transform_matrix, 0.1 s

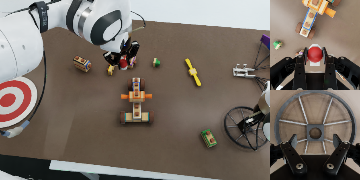R 338 -409 44, 0 0 -100, 48 -88 0, 76. L 492 110 172, -1 -3 -100, -54 84 -2, 38. Camera -7 8 859, 49 6 -87, 10 -99 -1
right matrix: 0.875 0.484 0.003 0.338 0.484 -0.875 -0.002 -0.409 0.002 0.003 -1.000 0.044; gripper: 0.076
left matrix: -0.839 -0.544 -0.012 0.492 -0.543 0.839 -0.027 0.110 0.025 -0.017 -1.000 0.172; gripper: 0.038

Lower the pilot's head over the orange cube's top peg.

right gripper: 0.077
left matrix: -0.913 -0.409 0.003 0.456 -0.409 0.913 -0.002 0.096 -0.002 -0.003 -1.000 0.177; gripper: 0.000
